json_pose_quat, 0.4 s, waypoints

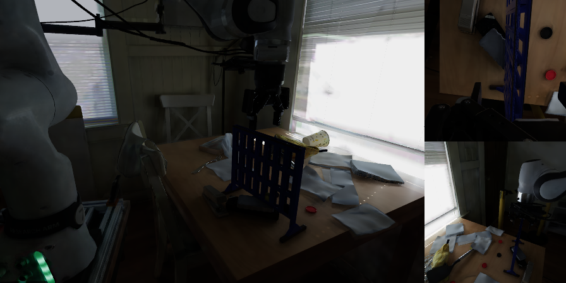R 497 147 268, -2 -1 -100, 91 41 -2, 88. Camera 249 -455 448, 16 93 -33, 99 -17 0
{"arm": {"position": [0.497, 0.147, 0.268], "rotation": [0.008, -0.542, -0.840, 0.009], "gripper": 0.088}}

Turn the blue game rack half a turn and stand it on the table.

{"arm": {"position": [0.497, 0.147, 0.223], "rotation": [0.000, -0.546, -0.838, 0.002]}}
